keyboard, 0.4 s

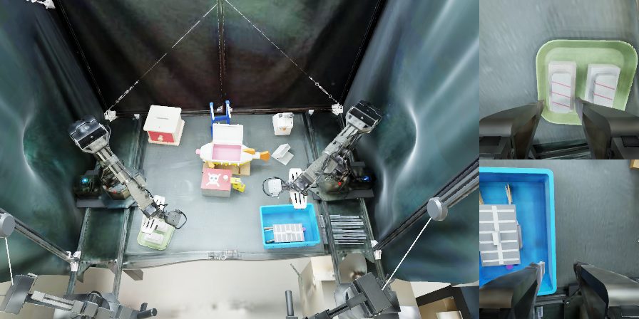R 218 1166 559, -13 98 16, -5 -17 99, 30. L -328 1289 500, 0 100 6, -25 6 -97, 37. Camera 1340, 1 85 53, 100 -1 0

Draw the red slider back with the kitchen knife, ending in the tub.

R> a2 r15 w56 i6 e1 l1 L> d10 r37 w23 k1 q1 l2
